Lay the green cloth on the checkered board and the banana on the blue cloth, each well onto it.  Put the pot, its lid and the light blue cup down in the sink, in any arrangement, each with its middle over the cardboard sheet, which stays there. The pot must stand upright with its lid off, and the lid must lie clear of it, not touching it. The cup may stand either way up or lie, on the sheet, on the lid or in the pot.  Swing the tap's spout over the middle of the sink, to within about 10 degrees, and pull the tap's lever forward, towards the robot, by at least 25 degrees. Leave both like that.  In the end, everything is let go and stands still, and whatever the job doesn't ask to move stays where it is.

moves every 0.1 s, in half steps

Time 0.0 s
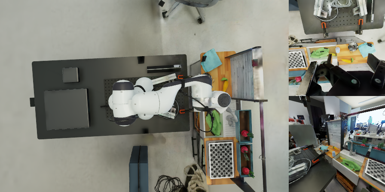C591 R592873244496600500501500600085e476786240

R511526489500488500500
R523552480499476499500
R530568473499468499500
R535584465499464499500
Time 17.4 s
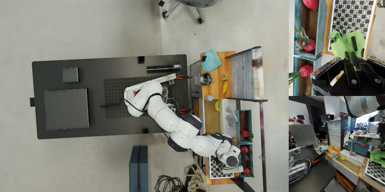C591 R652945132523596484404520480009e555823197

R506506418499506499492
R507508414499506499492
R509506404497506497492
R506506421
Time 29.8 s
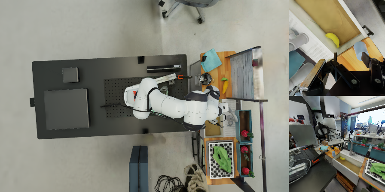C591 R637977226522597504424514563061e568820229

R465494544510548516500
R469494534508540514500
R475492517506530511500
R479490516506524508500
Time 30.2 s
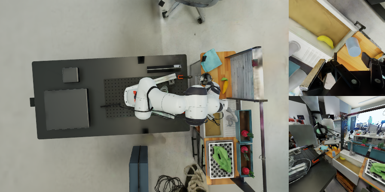C591 R634978232517598505435507576061e569820235

R483490511506522508500
R483490511506522508500
R484490513504522507500
R486490514504520507500
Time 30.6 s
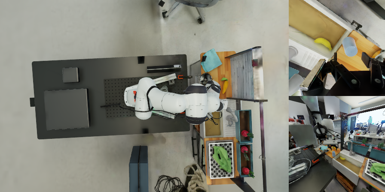C591 R632979235515599506442504581061e569820237

R487492516504520507500
R487492513504518507500
R490490507503514506500
R492490500501510504500
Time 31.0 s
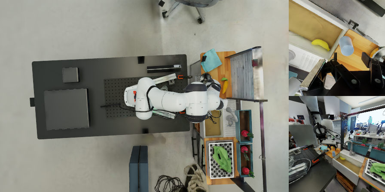C591 R632979237513599507446501584061e569820239

R493488496500508503500
R492488494501506501500
R492488494501506501500
R493488496501506501500
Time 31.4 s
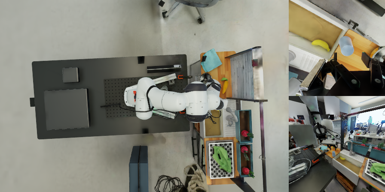C591 R632979237513599506447501585061e569820240

R493488496
R492490497
R492492497
R490496499
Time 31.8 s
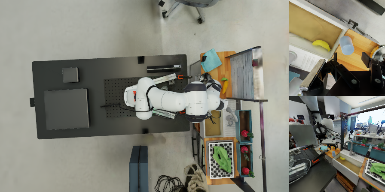C591 R632978237513599507449501586061e569819240

R492498500
R494500500
hold
hold
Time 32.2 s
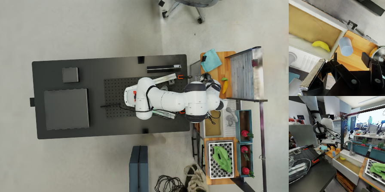C591 R630978237512599507449500586061e568819240

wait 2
R503524503
R504544504
R506558506
R510566507
R518566504
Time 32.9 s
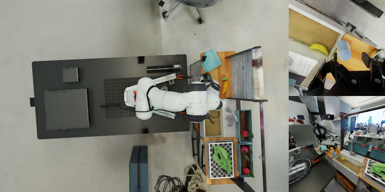C591 R628982238510599507449499586061e570821240

R525560503
R527554501
R528546500
R527542499
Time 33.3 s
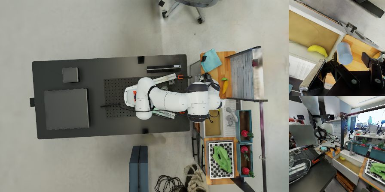C591 R629987238510599507449499586061e572825239

R525540500
R524538501
R523536500
R523534500
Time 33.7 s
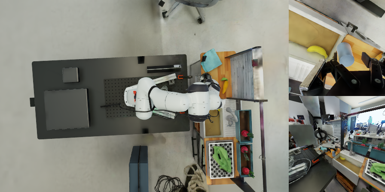C591 R629989238510599507450499586061e574827239

R521528499
R521526499
R520522500
R520522500
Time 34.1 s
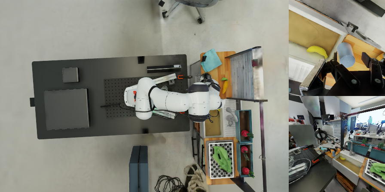C591 R630990238510599507450499586061e574829239

R518520499499498496460
R516520499499498496460
R510516499500498497460
R506510500500498497460
